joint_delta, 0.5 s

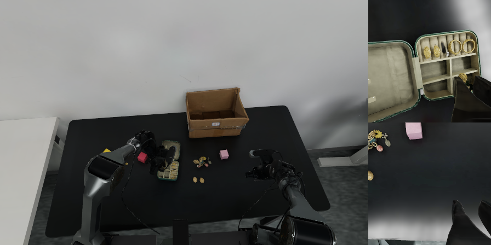R joints -15 74 -33 11 36 -26, 240 -340 150, 30 2 -96, 5 -100 0, 26. L joints -23 126 -81 -23 55 95, 324 68 60, -18 -24 -95, -95 30 11, 17. Camera -80 -5 1050, 55 -4 -83, -5 -100 1

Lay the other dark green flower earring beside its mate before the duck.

R500500500500500500499 L605445575493472575496
